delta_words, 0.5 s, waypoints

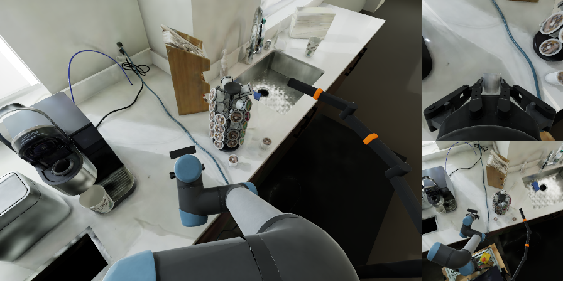R -97 740 361, -12 91 40, 95 0 30, 36. Camera 817, 0 82 58, 100 0 0

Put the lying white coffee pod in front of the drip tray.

R left 149 down 14 near 102 tipaway 0 close 36
